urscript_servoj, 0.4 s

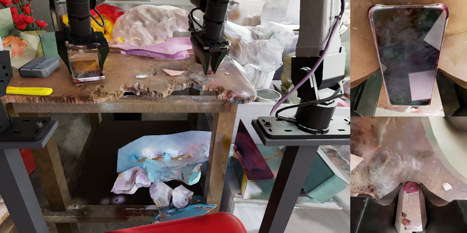R joints 26 107 68 -37 2 6, 315 -159 20, 24 8 -97, 34 -94 1, 24. L joints -20 102 63 -40 -11 -39, 309 212 24, 24 12 -96, 35 -94 -3, 81. Camera -407 -2 274, 86 -7 -51, -6 -100 3
servoj([0.4508, 1.8592, 1.1870, -0.6523, 0.0303, 0.1042]) # right
rq_move(185) # right
servoj([-0.3433, 1.7815, 1.1053, -0.7007, -0.1997, -0.6763]) # left
rq_move(17) # left

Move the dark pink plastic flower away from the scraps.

servoj([0.4325, 1.6247, 1.1000, -0.7992, 0.0282, 0.1105]) # right
rq_move(228) # right
servoj([-0.3673, 1.9041, 1.4874, -0.9905, -0.2614, -0.9956]) # left
rq_move(63) # left
